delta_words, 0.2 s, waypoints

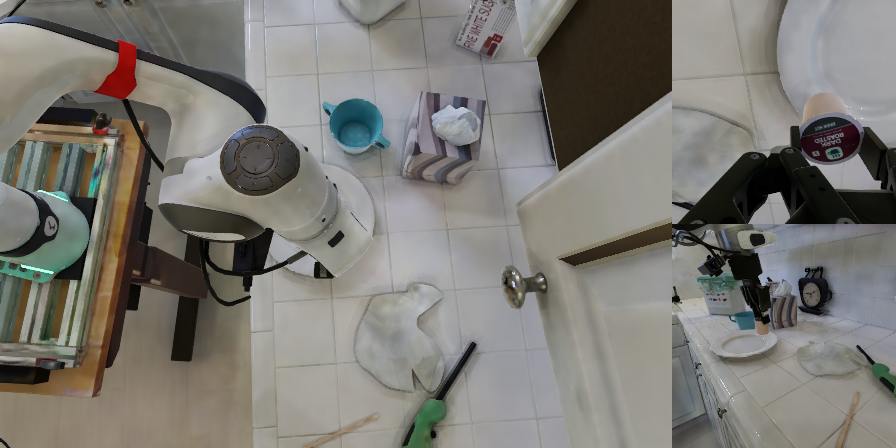R 3 719 140, 21 98 -3, 3 2 100, 48. Camera 824, 0 97 23, 100 0 0

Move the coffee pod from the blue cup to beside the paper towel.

R left 10 down 2 near 36 tipaway 1 cw 1 tipright 2 close 40
